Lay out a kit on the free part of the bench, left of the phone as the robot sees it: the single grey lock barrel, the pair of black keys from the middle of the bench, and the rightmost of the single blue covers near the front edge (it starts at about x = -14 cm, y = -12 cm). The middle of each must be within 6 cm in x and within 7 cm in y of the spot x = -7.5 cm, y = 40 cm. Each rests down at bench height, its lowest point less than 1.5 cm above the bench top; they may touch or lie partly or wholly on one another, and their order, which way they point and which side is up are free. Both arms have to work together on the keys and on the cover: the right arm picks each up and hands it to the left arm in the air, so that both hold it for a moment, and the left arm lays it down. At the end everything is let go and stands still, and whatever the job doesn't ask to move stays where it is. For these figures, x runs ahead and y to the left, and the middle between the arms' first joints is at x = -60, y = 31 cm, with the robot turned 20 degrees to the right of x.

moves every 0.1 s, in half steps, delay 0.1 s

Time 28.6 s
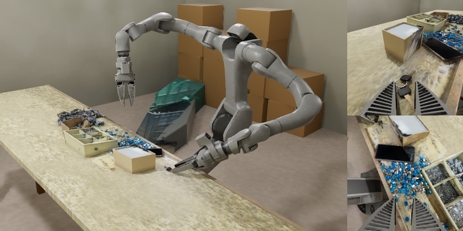C520 R436658709506595470401502486034e483570795 L501696617416549522526501596037e647620626

R411712661541552500500e489602458
R454642621531534501500e497572473
R488568560516514500500e500534488
R499524522
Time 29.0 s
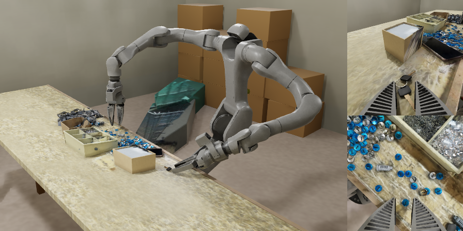C520 R420690733499600491401500517034e481586788 L501696617416549522526501596037e647620626

R499508511
R500508509
R500508509
R502506505
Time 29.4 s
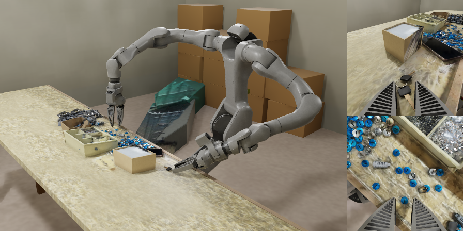C520 R420692735499600492402500518034e481587788 L501696617416549522526501596037e647620626

R501502503
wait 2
R499506502500500500495
R500508500500500500495
R500510500
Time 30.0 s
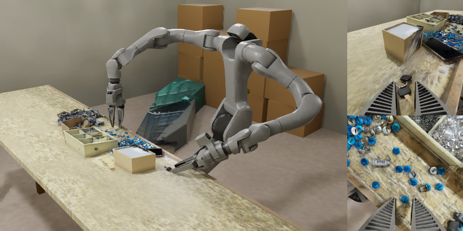C520 R420693736499600493402501518030e481587788 L501696617416549522526501596037e647620626

R498508499
R497506496
R497506496
R497506496
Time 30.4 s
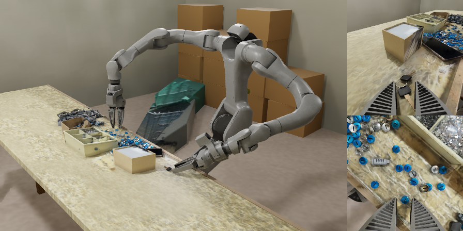C520 R420694736499600493402501518029e481588788 L501696617416549522526501596037e647620626

R497504496
R498504495
R498504495
R498504495
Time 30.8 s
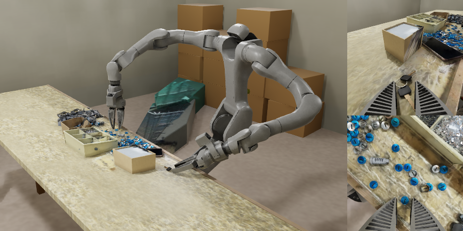C520 R420696736499600493402500518029e481589787 L501696617416549522526501596037e647620626

R497502494
R497502494
R498504495
R498504495
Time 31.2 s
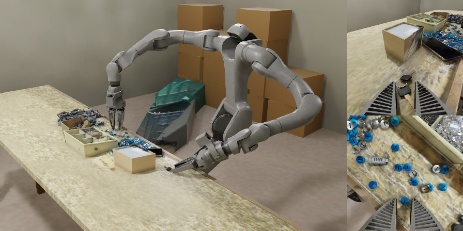C520 R420697736499600493402500518029e481589787 L501696617416549522526501596037e647620626

R498504495
R498504495
R498502495
R498502495
R498502495
R499502493
R499502493
R498502495
R498502495
R499502493497500501495
R499502493497500501495
R501500494497498501495
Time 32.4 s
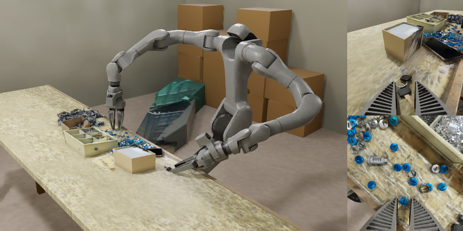C520 R420697736499600493402500518024e481589787 L501696617416549522526501596037e647620626

R501496494497500501495
R501494494499500502495
R500496496500500500495
R498492495500500500495
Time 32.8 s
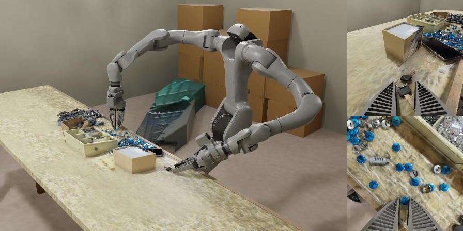C520 R420697736499600493402500518017e481589788 L501696617416549522526501596037e647620626

R498492495500500500495
R498494499499502502495
R497494501499502502495
R496494498498500499495
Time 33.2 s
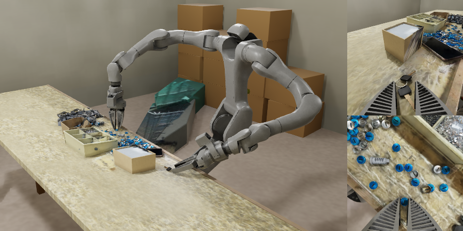C520 R420697736499600493402500518014e481589788 L501696617416549522526501596037e647620626

R498494495498500499508
R498494495
R499496497
R498496499
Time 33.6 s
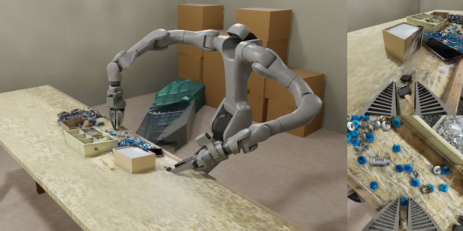C520 R420697736499600493402500517014e481589788 L501696617416549522526501596037e647620626

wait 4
R498484499 L499488502
R498468499 L497476505
R508438493497502496500 L491454525498506504500
R516418488495502493500 L486438542497510505500
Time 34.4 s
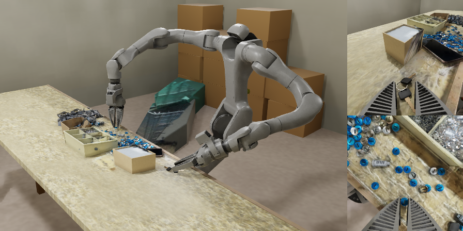C520 R420693735499600492402500518014e481587788 L501694616416549522526502597037e647619626

R530418471485504485500 L480432562495512509500
R545428456480506478500 L476436573492514510500
R553434445475506475500 L474436577492514510500
R554434439473506474500 L475436575492516510500
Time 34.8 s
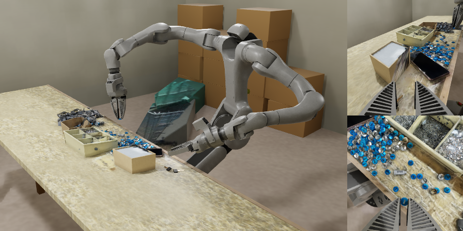C520 R427679730509598484403513521014e481581789 L497681627415545527533507594037e649617626

R555436441474508472500 L476436573492516510500
R556438439474508472500 L472434571492514511500e491504495
R558440440474508472500 L472432571492514511495e486506492
R559442443475508470500e500494500 L471432573492514511495
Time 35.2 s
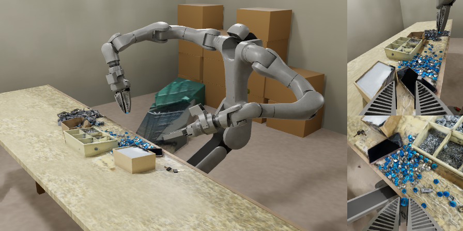C520 R440663716528588462410538521014e481580789 L491666643415540534543516589036e647616624

R559446446475508470500e500496500 L473434574491516509495
R554440443476506473500 L474432577492516510500
R557440442474506472500 L472430576492516511500
R560444444475508470500 L472432576492516511500
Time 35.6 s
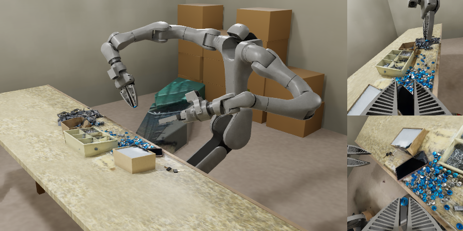C520 R452651703543572445421559516014e481580790 L486653657416537539550525583031e643615620

R563448448475508470500 L472432576492516510500
R561448447475508470500 L474432577492516510500
R559452450477508471500 L473432574492514511500e447498471
R558456452479506472500 L475434571492514511500e443496471
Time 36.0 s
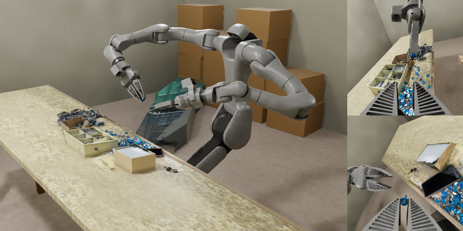C520 R464638691552550431436576507014e482583793 L480641671418533546556533576031e635613615

R542472469485504478500 L481446551493510508500
R528486479490502485500 L486462533494508506500
R515496490497502494500 L493484517
R508502498 L498494508
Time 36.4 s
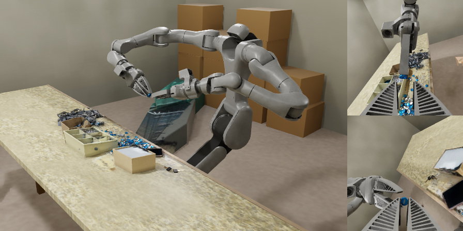C520 R471631685555536425446584501014e482587795 L477632680419532550559539571031e627612611

R504504502 L500498504
L500498504
L500500504
L502500505
